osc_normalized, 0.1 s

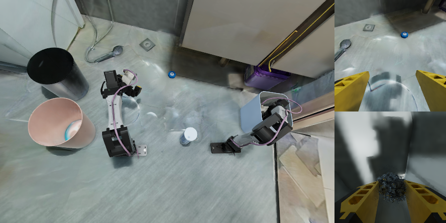R 152 -566 63, -9 -26 -96, -14 -95 27, 46. L 369 293 197, 63 -44 -64, -58 -81 -1, 93. Camera -119 185 1045, 34 -10 -93, -4 -99 10

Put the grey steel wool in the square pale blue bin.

[-0.001, 0.000, -0.021, 0.003, 0.011, 0.003, 0.46, 0.000, 0.000, 0.000, 0.000, 0.000, 0.000, -0.99]
